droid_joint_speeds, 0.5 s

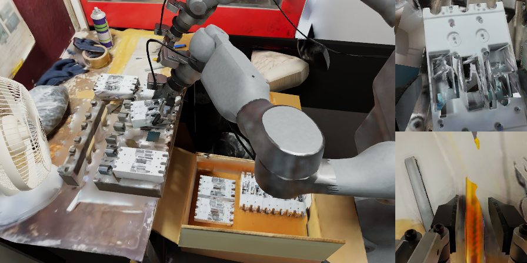R joints 43 50 -119 55 125 -25 -9, 731 -430 249, 53 5 -85, 9 -100 0, 30. L joints -28 -89 68 -66 -148 3 -73, 666 -87 321, 53 6 -85, 23 -97 7, 87. Camera 457 451 990, 8 -58 -81, -99 -13 0

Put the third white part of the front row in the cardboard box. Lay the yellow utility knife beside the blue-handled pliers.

[0.01, 0.04, -0.08, -0.02, 0.07, 0.06, -0.03, 0.70, 0.00, 0.00, 0.00, 0.00, 0.00, 0.00, 0.00, 0.13]
